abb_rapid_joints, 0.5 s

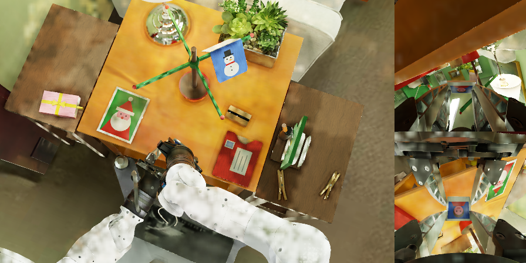R joints -25 -71 -21 -93 -44 21 48, 427 81 83, 46 27 -84, 17 91 38, 53. L joints 106 -86 -71 -58 -147 39 -32, 405 95 59, 98 -17 -2, 17 91 39, 53. Camera 224 -60 1336, 20 9 -98, 39 -92 0
T_ROB_R: MoveAbsJ [-24.8,-70.9,-20.7,-93.1,-43.8,21.4,47.9], vmax, fine, tool0;
T_ROB_R: g_MoveTo 53.2;
T_ROB_L: MoveAbsJ [105.9,-86.4,-71.4,-57.9,-147.2,39.0,-31.6], vmax, fine, tool0;
T_ROB_L: g_MoveTo 53.3;

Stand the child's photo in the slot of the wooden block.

T_ROB_R: MoveAbsJ [-24.8,-71.0,-20.7,-92.9,-43.8,21.3,47.9], vmax, fine, tool0;
T_ROB_R: g_MoveTo 12.3;
T_ROB_L: MoveAbsJ [106.0,-86.3,-71.4,-58.2,-147.3,38.8,-31.5], vmax, fine, tool0;
T_ROB_L: g_MoveTo 72.2;
